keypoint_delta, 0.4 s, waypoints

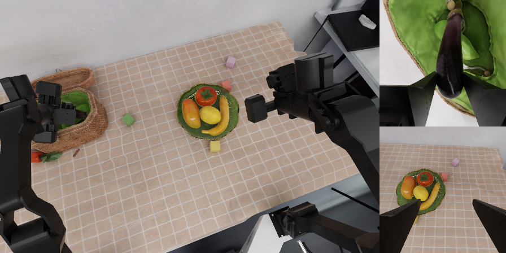R 214 501 296, -22 76 61, 94 -1 35, 85. L -459 626 312, -29 82 50, -16 47 -87, 36. Camera 756, 0 93 38, 100 0 0

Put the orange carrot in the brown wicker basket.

R500500500496500499504500502 L490451466513510496487478520
